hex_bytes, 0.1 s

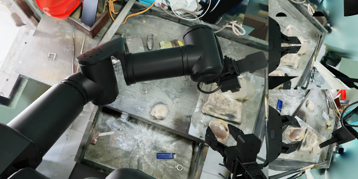R 306 794 41, -7 76 64, 99 -1 12, 68. L 368 769 202, 53 85 9, 17 0 -99, 9. Camera 828, 0 97 23, 100 0 0

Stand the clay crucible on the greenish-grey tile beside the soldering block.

7F47F980880080080077E7F880081A800800800FFF
